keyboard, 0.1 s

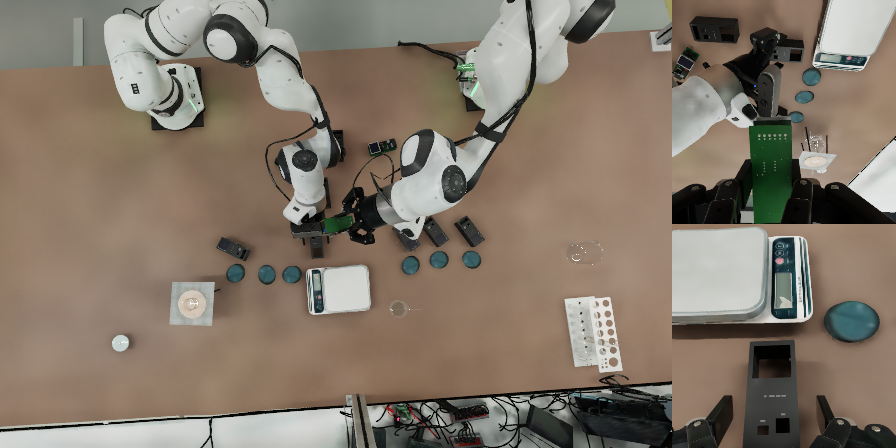R -59 1499 107, 5 83 -55, -100 1 -9, 75. L 18 1142 126, -60 79 -13, 22 0 -98, 35. Camera 1525, 0 99 11, 100 0 0

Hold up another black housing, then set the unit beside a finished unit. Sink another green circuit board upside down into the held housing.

R> x1 L> x35
